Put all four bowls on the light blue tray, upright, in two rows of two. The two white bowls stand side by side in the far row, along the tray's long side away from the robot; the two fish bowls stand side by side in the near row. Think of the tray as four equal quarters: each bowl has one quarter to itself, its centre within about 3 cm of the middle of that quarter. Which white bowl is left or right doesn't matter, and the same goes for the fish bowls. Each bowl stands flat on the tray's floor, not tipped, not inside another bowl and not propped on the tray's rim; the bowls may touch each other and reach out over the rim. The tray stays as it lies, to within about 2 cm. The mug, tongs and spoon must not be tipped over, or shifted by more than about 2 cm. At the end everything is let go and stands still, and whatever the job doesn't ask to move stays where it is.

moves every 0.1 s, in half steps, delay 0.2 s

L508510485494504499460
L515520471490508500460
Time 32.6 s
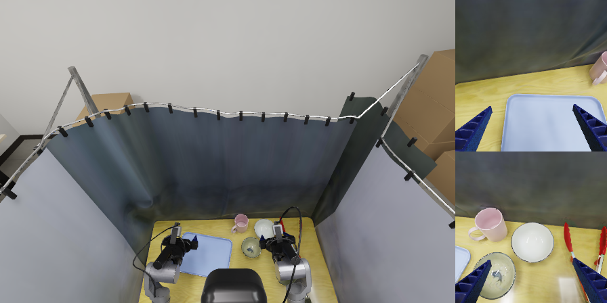C546 R549777375489559580599499514104e558772270 L439776375513557581599497486103e427773268

L527542439478516499460e449492480
L543562414467524498465e434486476
L547572400463526499478
L554572396462528497492
L552572395462528497500e457486483
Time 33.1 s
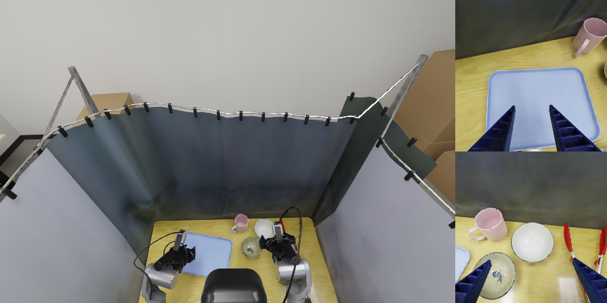C546 R549777375489559580599499514104e558772270 L447786361525571566596491473041e419772265

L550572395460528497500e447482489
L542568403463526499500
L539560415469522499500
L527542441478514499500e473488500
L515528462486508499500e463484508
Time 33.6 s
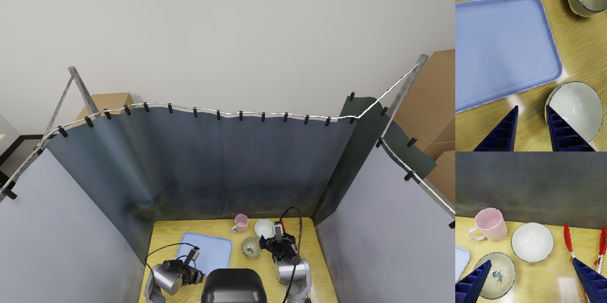C546 R549777375489559580599499514104e558772270 L460804335540586531586476456037e412769262

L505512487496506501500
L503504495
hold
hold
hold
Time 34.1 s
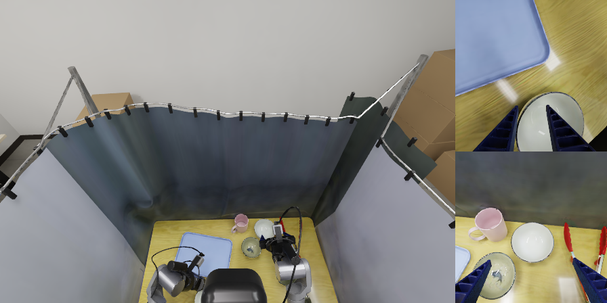C546 R549777375489559580599499514104e558772270 L464809328542588522583472453037e407767262

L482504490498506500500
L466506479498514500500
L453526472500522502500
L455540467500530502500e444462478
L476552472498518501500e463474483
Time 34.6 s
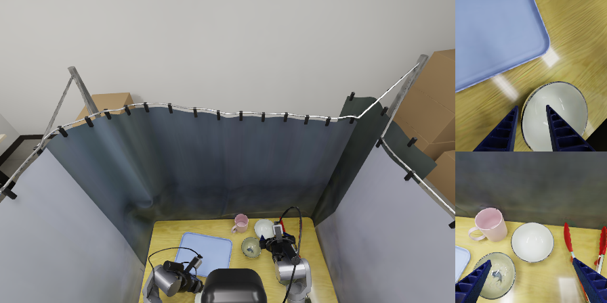C546 R549777375489559580599499514104e558772270 L459810325544588517577472443037e403765260

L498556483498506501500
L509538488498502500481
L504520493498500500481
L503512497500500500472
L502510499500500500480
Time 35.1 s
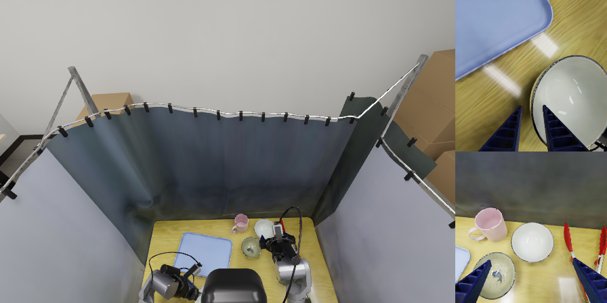C546 R549777375489559580599499514104e558772270 L456820321545589512572472437024e399762256

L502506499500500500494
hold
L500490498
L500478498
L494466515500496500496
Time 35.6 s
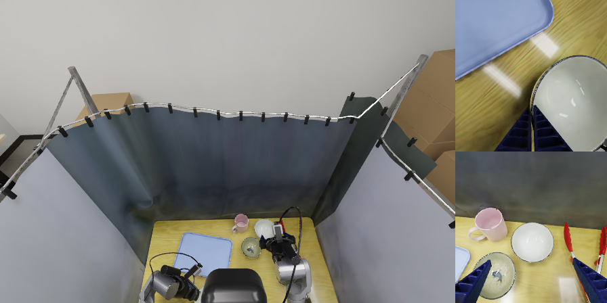C546 R549777375489559580599499514104e558772270 L456821320545589512572472437005e399762256

L488462534500494498496
L487474536502494499496
L489488528
L495494513
L499496506
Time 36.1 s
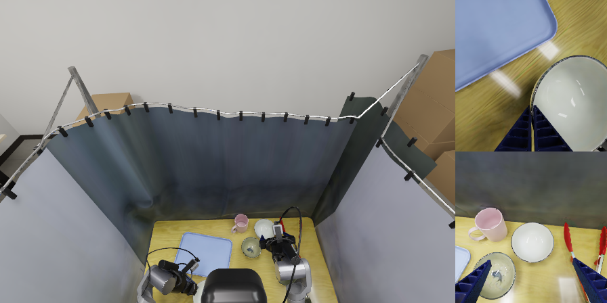C546 R549777375489559580599499514104e558772270 L454815325545589513574471440005e398761260

hold
hold
L492494517500496500496
L486488532
L469486569502486500496
L454488598502478500496
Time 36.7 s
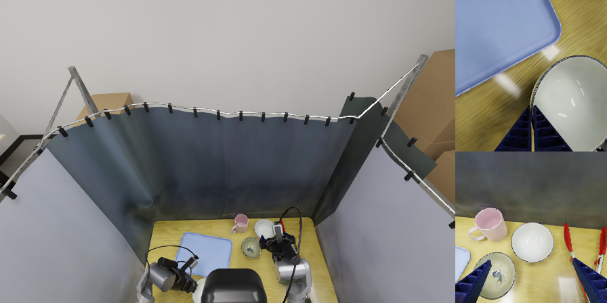C546 R549777375489559580599499514104e558772270 L453814328544589513575471441005e398761263

L445492616500472500496
L444494622500466500496e501484574
L444496624502462500496e506484571
L442498622502462500496
L447502617500466498496
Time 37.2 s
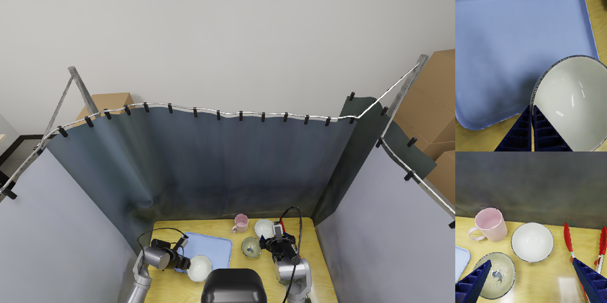C546 R549777375489559580599499514104e558772270 L440812354539589524587472461005e398759278

L452504614500468498496
L460512599500474500496
L469516585500480500496
L480526557500486500496
L489532538500492498496
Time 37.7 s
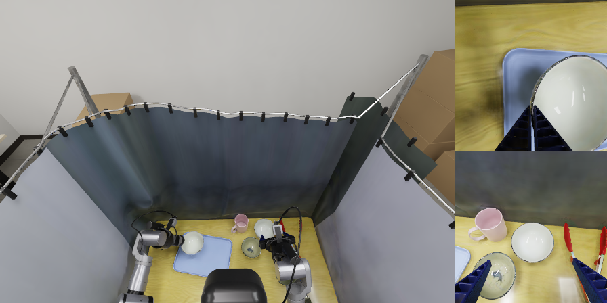C546 R549777375489559580599499514104e558772270 L427814382531589534595472486005e403754295

L496530516
L501520504
L506510501500500500518
L504504501500500500518
L502502500500500500512
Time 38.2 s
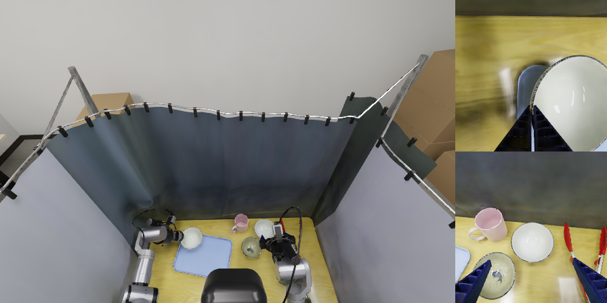C546 R549777375489559580599499514104e558772270 L424820389529589536596472492007e406752301

hold
hold
hold
R506512508495504505460 L498482501500500500515
R513526515488508507460 L491464502500500500515
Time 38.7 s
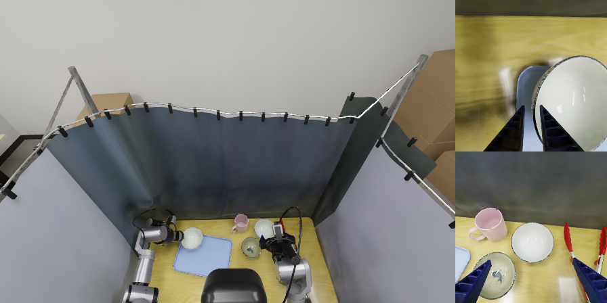C546 R549777375489559580599499514104e559772271 L425820389529589536596472492021e406752302

R525552533475518517460e532484555 L478422505502500500508
R536572548466524523466e541476578 L472394506
R547586554459526523479 L486404509
R544588556457530527492 L503428505
R539580551461528524500e526452590 L519462498
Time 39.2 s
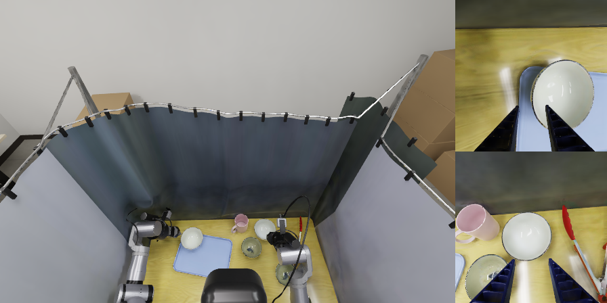C546 R554790383491573568599514499040e563768282 L421805389529589536596472492035e402748302

R534570545466524523500e532446582 L527482500
R528550529474514514500 L519498496
R516530520486510509500 L507502496
R506512510495504503500
R501504502
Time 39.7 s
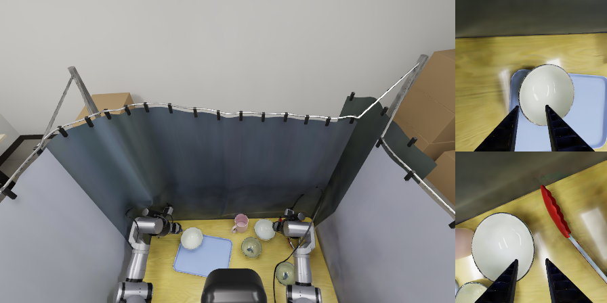C546 R563807394487588546592528473036e567758301 L425797390529588536596472491035e402747304

R502498500
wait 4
R499518506
R495538511
R486554505
R481560504498500501500
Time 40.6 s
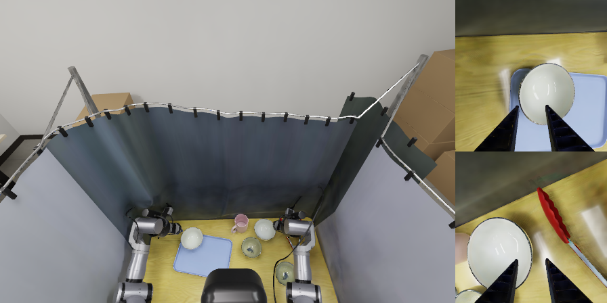C546 R564810395487588546592528472036e567757303 L425798389529589536596472492035e402747303

R485544501498502501482
R492524498498500501482
R494510501500500500472e510496500
R494508501500500500481e513498499
R500508498499500498494
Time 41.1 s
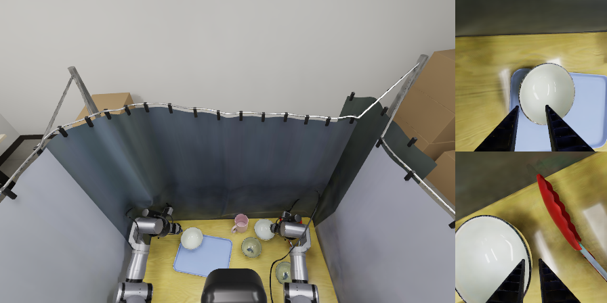C546 R561820397487588545591529471006e565758304 L425798389529589536596472492035e402747303

R501508496
R501488496
R501468494
R498456501502498500496
R497456505
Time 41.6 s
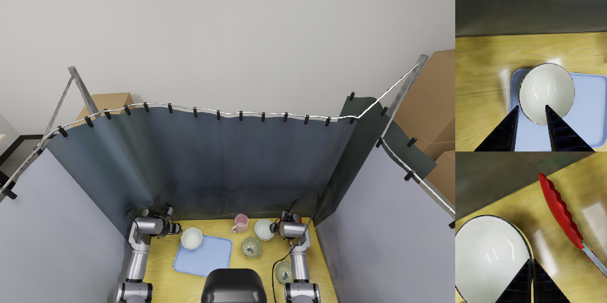C546 R561819396488589544592527471005e566757304 L425798389529589536596472492035e402747303

R497474505
R499488506
R498496501
R498496501
hold
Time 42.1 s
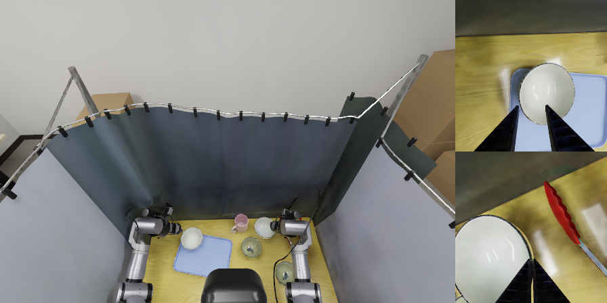C546 R560813396487588545592528472005e567757304 L425798389529589536596472492035e402747303

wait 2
R496482501
R494468501
R475432500500496500496
R460404497500494500496
R426406493504492499496
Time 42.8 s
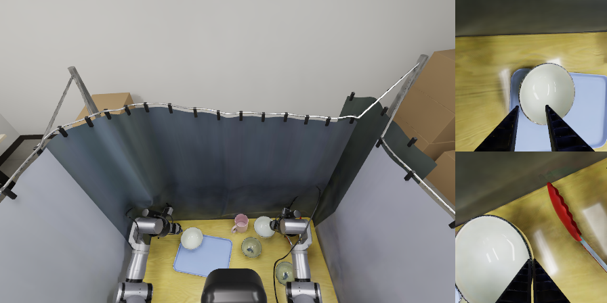C546 R559808395487589544592528471005e567756305 L425798389529589536596472492035e402747303

R401426483504490499496
R379460473502488500496e480500506
R377480475502490500496e483502504
R378504469500488498496
R374510470500488498496
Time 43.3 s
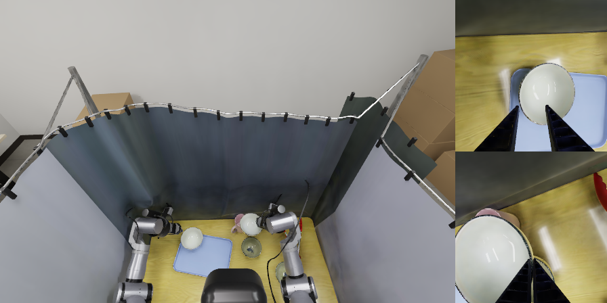C546 R536791390483588544593529477005e562755308 L425798389529589536596472492035e402747303

R376524468500488498496
R380534469500488500496e473504500
R396556471500490500496e488504497
R417572478501490496496
R443580482499494498496
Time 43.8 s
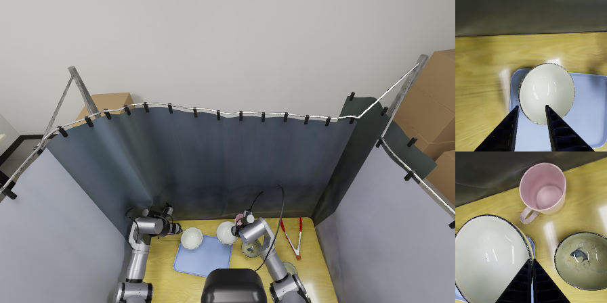C546 R504797383479588542595529486005e552758307 L425798389529589536596472492035e402747303

R464580485498496500496
R487570493e516500500
R493558494e525494508
R504536501
R498522500
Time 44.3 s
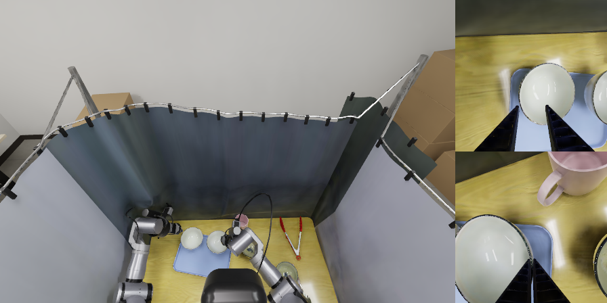C546 R493815379478588541595529490005e550759305 L425798389529589536596472492035e402747303

R500512500500498500518
R500506498500498500518e520488513
R502504499500498500513e520488513
R503500503
hold
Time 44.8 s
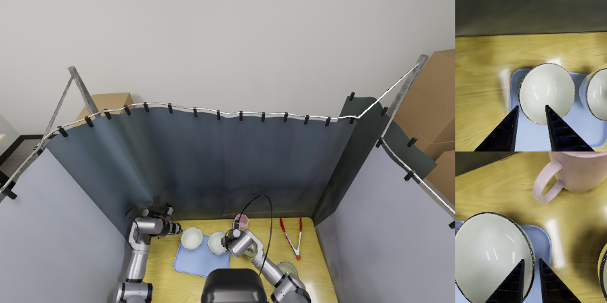C546 R493819380477588541595529490021e553758306 L425798389529589536596472492035e402747303

hold
hold
hold
R506486499500500498514
R511470498500502498514
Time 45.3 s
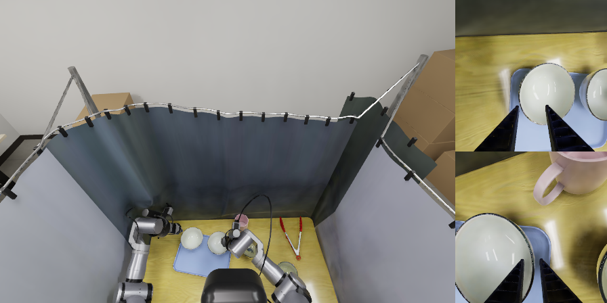C546 R493819380477588541595529491022e554758307 L425798389529589536596472492035e402747303

R530446487501496494507
R552434473501490488500e553484509
R573446452504486482500e571488494
R586462432506482477500
R592482417503478472500
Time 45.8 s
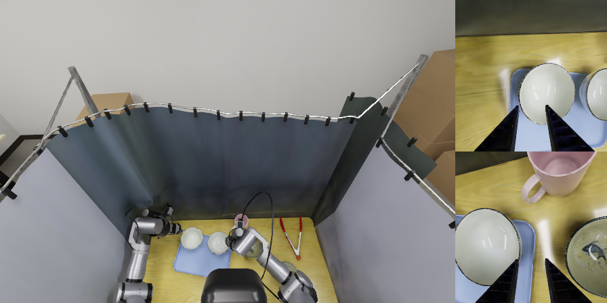C546 R502809375482590541598521495035e561756307 L425798389529589536596472492035e402747303

R590490417503476470500
R590498415503476470500
R593500413503476470500e582472466
R593504413503478472500e585462463
R592508415503478472500
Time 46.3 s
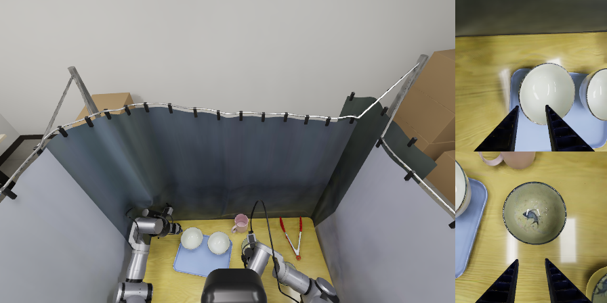C546 R527805355499591542599494515035e581753299 L425798389529589536596472492035e402747303

R582514425501482478500
R569516434500488484500
R545518459500492492500
R524520477499494496500e524476487
R511512490e512484503
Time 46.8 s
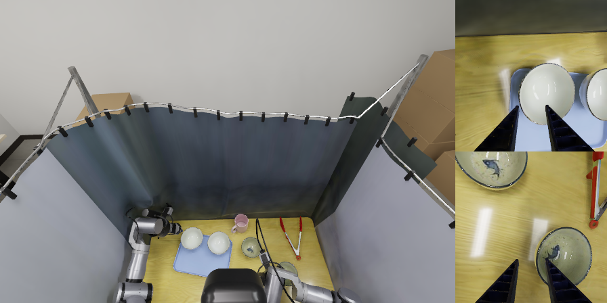C546 R548807337510589545592474529035e598745288 L425798389529589536596472492035e402747303

R503502497
hold
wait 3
R505520503
R513538505
R522556501
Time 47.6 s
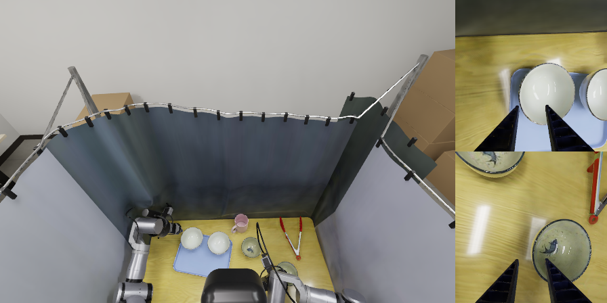C546 R550809335511588546591473531035e601742287 L425798389529589536596472492035e402747303

R520562501498502501500
R515544497498502501483
R511524496499500498483
R504512499499500498473
R503512497498500500481
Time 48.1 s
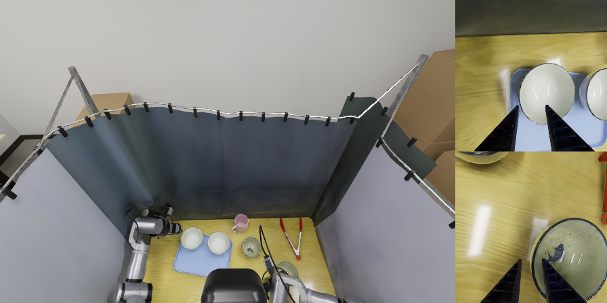C546 R553820337510588545592474530023e602743283 L425798389529589536596472492035e402747303

R500506498500500500492
R503506497498500500492
R503494495498500500492
R503482497
R488466499500494500492
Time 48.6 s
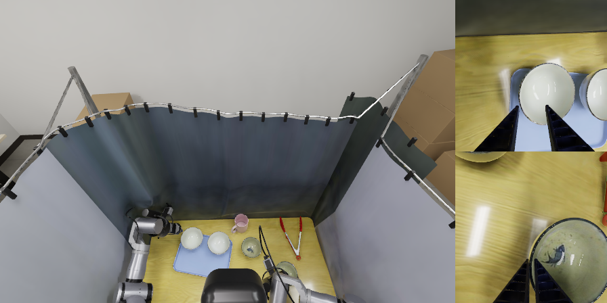C546 R554821337510589545592474531008e602743283 L425798389529589536596472492035e402747303

R470456503502490500492
R470468503502490500492
R474482504502492500492
R487492501
R494498501
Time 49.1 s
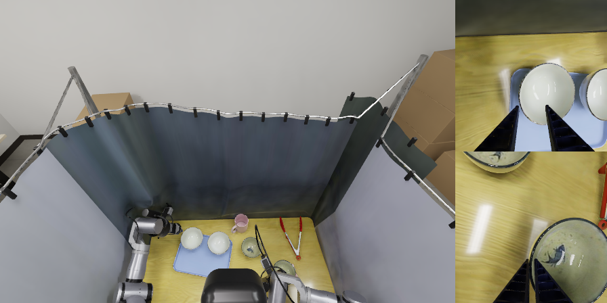C546 R550814336508589546590474536008e602742285 L425798389529589536596472492035e402747303

hold
hold
R482492500500496500492
R466486498500492500492
R421482495500476502492
R391482492500464502492
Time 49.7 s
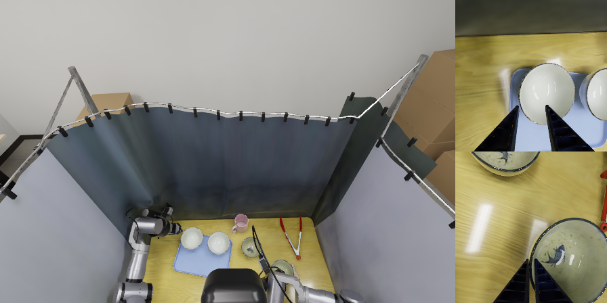C546 R546813336507589546589473538008e599744288 L425798389529589536596472492035e402747303

R370484492500452502492
R370490492500446500492
R378496493500444500492
R388498496500442500492
R391500499502442500492
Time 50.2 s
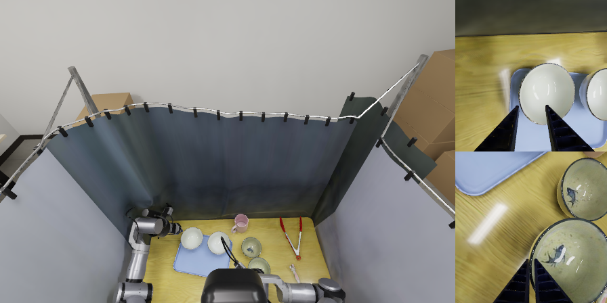C546 R517810333488589544567474570008e585750299 L425798389529589536596472492035e402747303

R391500501502444500492
R390506505500446500492
R389510510502448500492
R403520512502458500492
R415528511500468498492
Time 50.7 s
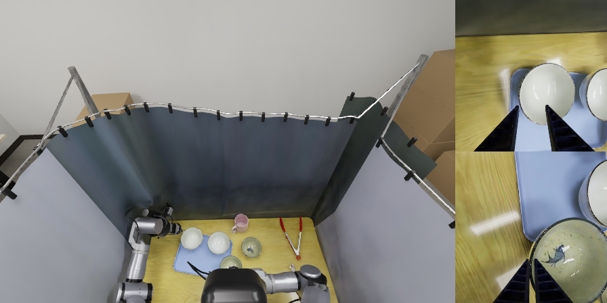C546 R487810333467589532522474594008e571749310 L425798389529589536596472492035e402747303

R446536510500480498492
R467540509500486500492
R489536504500494498492
R496524499
R499512498500500502514
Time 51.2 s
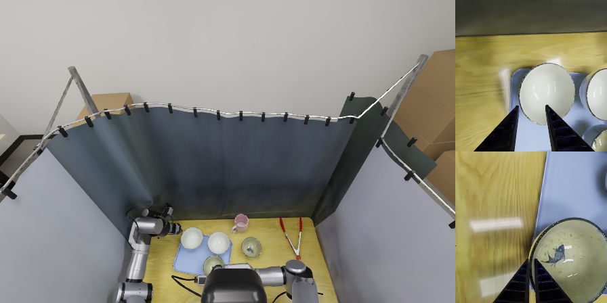C546 R471818335461589524499474596008e560749315 L425798389529589536596472492035e402747303

R500504498498500501514
R502504499498500500511
hold
hold
hold
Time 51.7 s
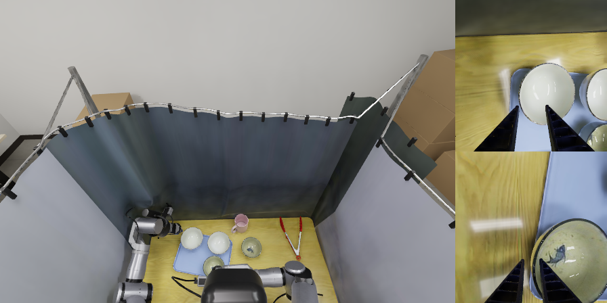C546 R471821334460589523499474597021e560750314 L425798389529589536596472492035e402747303

hold
R501486496500500500514
R500470492500500500514
R511446496501504502508
R526432502502508507500
R559442527503514513500
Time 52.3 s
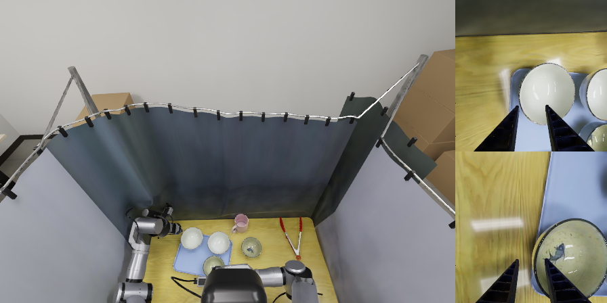C546 R471817333460589523499474597035e562749314 L425798389529589536596472492035e402747303

R588458546504518517500
R604478556504522517500
R603488558504524519500
R606500562504524519500e598478427
R606504564504524517500e584476425
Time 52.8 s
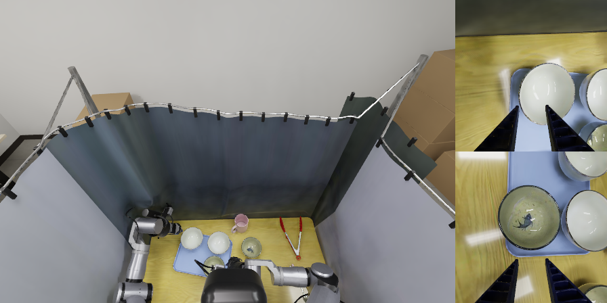C546 R493805345452581534520472594036e585741307 L425798389529589536596472492035e402747303

R596510556501522513500
R581512548502516511500
R552514533501508506500
R532518520500506502500
R510510509
